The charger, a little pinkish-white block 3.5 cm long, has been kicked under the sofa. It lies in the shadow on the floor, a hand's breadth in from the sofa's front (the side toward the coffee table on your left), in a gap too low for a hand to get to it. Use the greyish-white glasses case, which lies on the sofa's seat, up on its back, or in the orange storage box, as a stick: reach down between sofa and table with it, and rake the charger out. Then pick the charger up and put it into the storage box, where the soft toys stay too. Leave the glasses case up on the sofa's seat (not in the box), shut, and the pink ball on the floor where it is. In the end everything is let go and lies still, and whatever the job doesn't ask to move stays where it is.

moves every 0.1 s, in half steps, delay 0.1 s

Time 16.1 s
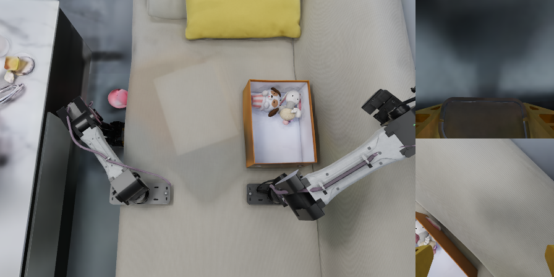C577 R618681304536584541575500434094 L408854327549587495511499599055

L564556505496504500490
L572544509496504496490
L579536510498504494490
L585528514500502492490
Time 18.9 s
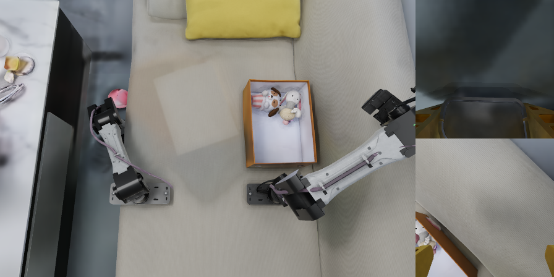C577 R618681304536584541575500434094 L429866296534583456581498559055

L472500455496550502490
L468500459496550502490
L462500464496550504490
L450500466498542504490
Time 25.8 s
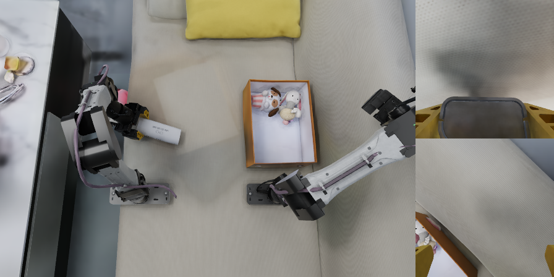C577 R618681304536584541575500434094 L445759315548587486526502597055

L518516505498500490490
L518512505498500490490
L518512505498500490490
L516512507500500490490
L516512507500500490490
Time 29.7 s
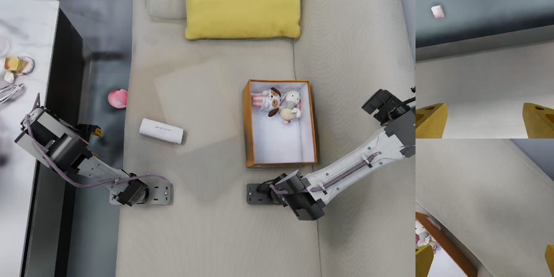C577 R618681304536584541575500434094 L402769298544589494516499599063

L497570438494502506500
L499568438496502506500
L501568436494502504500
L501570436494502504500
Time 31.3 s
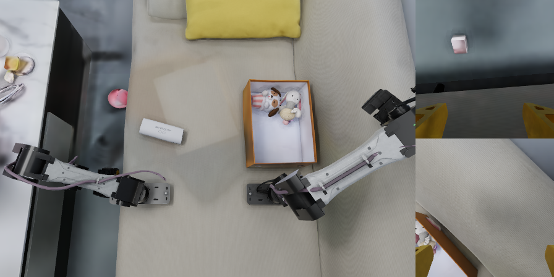C577 R618681304536584541575500434094 L407820269533595499508498600063

L524570451494502502500
L520572453496502504500
L512568457496502506500
L508560462496504506500
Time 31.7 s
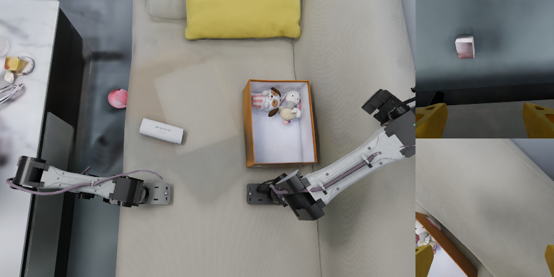C577 R618681304536584541575500434094 L413832263532595500506498600063

L505550468496504506500
L497532476496504504500
L495526478494504504500
L491526480494504504500
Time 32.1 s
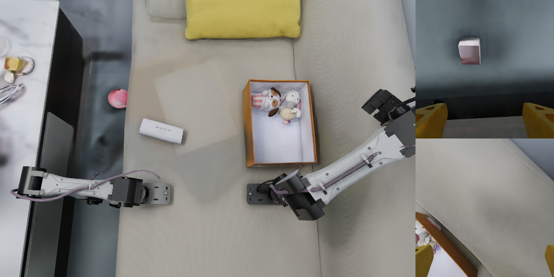C577 R618681304536584541575500434094 L415838260531595501506497600063

L495528480494504504500
L497524480496502504500
L493520480496502504500
L493518480496502504500
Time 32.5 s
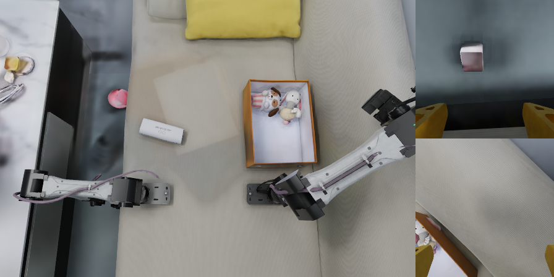C577 R618681304536584541575500434094 L416842259529596501506497600063

L493520482494502504500
L493520482494502504500
L493514484494502502500
L489508486
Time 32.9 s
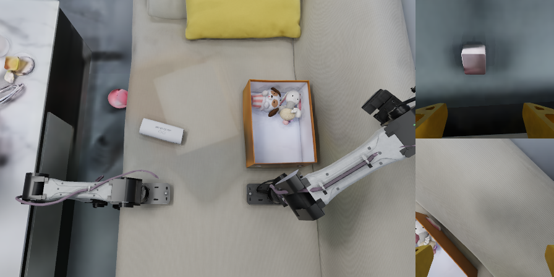C577 R618681304536584541575500434094 L417845258529596501506497600063

L487506487496502504500
L487506487496502504500
L489504488
L489504488
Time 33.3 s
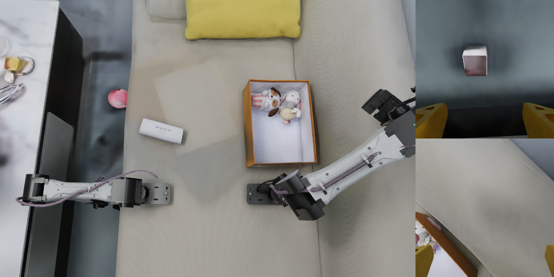C577 R618681304536584541575500434094 L416845258528596501506497600063

L492504490
L494502492
L498502496
hold
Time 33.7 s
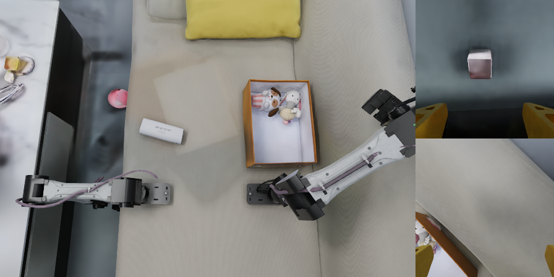C577 R618681304536584541575500434094 L415845256527596499507499600063

hold
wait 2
L502522498
L506546494
L514560491
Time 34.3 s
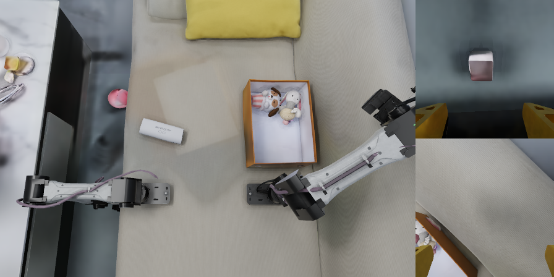C577 R618681304536584541575500434094 L415849256527596499506499600063

L510558492
L508544494
L504536496
L504530498
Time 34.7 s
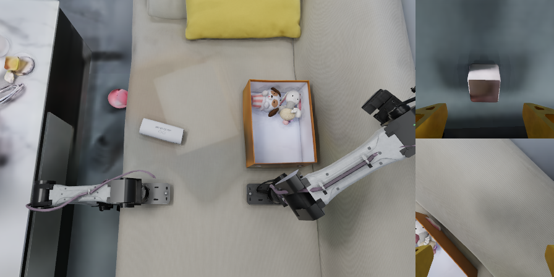C577 R618681304536584541575500434094 L417858255527596499506499600063

L504528498
L506522500
L504518500
L502516500
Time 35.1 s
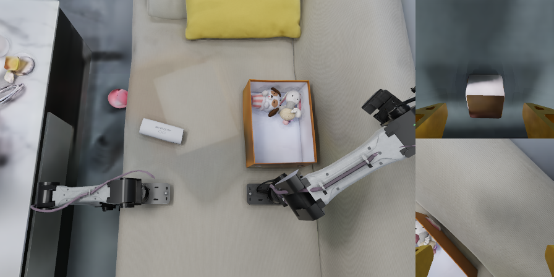C577 R618681304536584541575500434094 L418862255527596499506499600063

L502516500
L502516500
L504514500
L502508500
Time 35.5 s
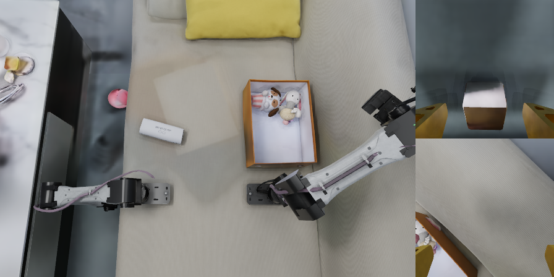C577 R618681304536584541575500434094 L419865255527596499507499600063

hold
L498502498500500500495
L496500498500500500495
L498500500500500500490
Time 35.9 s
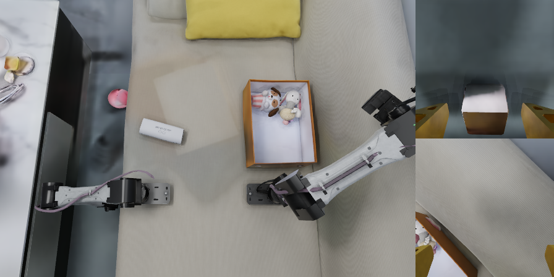C577 R618681304536584541575500434094 L419865254527596499506499600058

L502500500500500498490
L502500500500500498490
L500500500500500500490
L500498500500500500490
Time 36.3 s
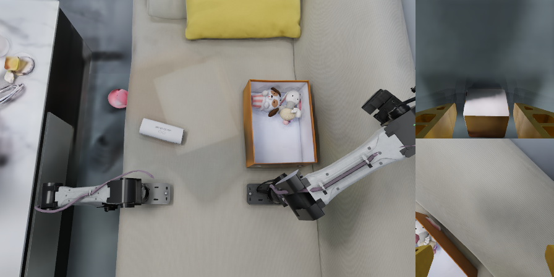C577 R618681304536584541575500434094 L418866254527596499506499600043

L502498500500500500490
L502498500500500500490
L502498500500500500490
L504498502500500498490
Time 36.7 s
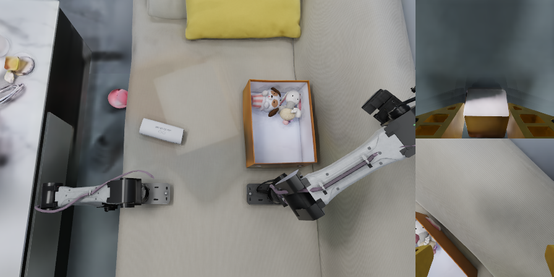C577 R618681304536584541575500434094 L418866254527596499506499600029

L504498502500500498490
L500498502500500500495
L500498502500500500495
L500498500500500500495
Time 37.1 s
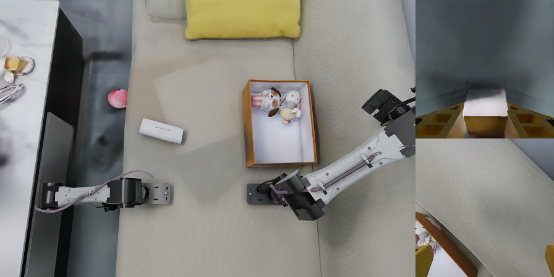C577 R618681304536584541575500434094 L418866254527596499507499600028

L502498500500500500505
hold
hold
hold
hold
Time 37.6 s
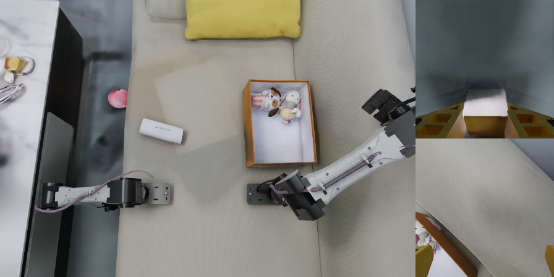C577 R618681304536584541575500434094 L419865254527596499507499600028

hold
L492472500
L486442501
L466406512500502502500
L439390521500506506500
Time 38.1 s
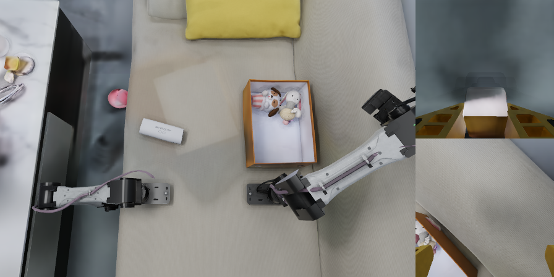C577 R618681304536584541575500434094 L421857255530595499507499600028

L428386543502510508500
L435388563504512506500
L444392579506512504500
L444394587508510504500
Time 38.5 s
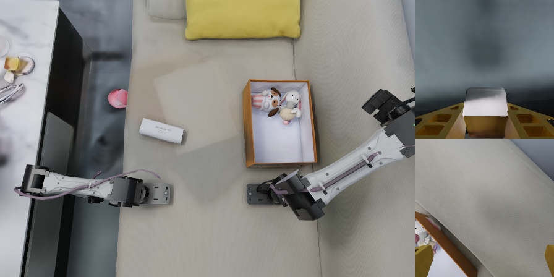C577 R618681304536584541575500434094 L413838262530595494520500598028

L442394589510508504500
L444392591512508505500
L452388590512510505500
L460386590512512503500
